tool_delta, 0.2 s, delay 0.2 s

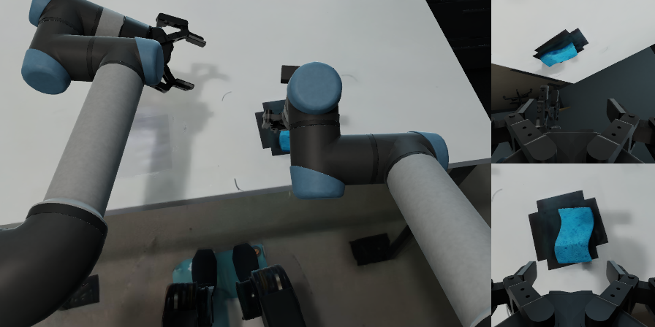R 107 753 536, 3 92 40, 100 0 -7, 85. L -99 666 631, 89 46 -5, 24 -36 90, 85. Camera 856, 0 86 52, 100 0 0

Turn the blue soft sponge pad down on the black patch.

done
